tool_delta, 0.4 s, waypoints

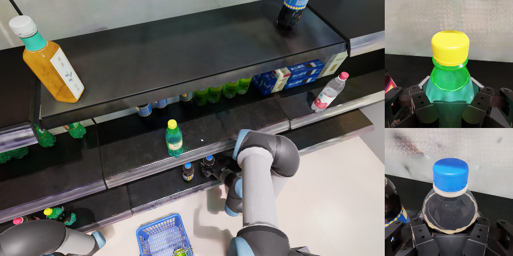R 94 1125 476, -52 50 69, 80 0 60, 60. L -658 1125 208, -36 50 79, 91 0 42, 56. Camera 1279, 1 85 53, 100 -1 0

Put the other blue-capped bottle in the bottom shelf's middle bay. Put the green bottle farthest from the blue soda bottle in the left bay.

R497498500500500500460 L500500500500500500461
